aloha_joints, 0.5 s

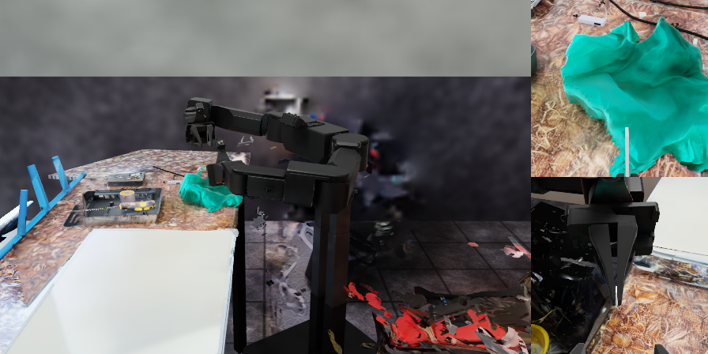R joints -99 54 87 -110 -102 20 22, 516 -64 232, 22 95 -23, 97 -23 -2, 31. L joints 91 -41 -86 83 97 -59 -31, 540 56 160, -17 -91 -39, -98 19 -1, 2. Torso joints 16. Base. Camera 1236 1413 709, -51 -79 -34, -84 54 0
[1.580, -0.716, -1.500, 1.445, 1.685, -1.026, -0.540, 0.02, -1.725, 0.949, 1.521, -1.919, -1.785, 0.345, 0.377, 0.31, 0.016, 0.000, 0.000, 0.000]

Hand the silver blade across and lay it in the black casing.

[1.487, -0.758, -1.409, 1.581, 1.677, -0.928, -0.383, 0.00, -1.673, 0.849, 1.511, -1.956, -1.707, 0.261, 0.275, 0.32, 0.016, 0.000, 0.000, 0.001]
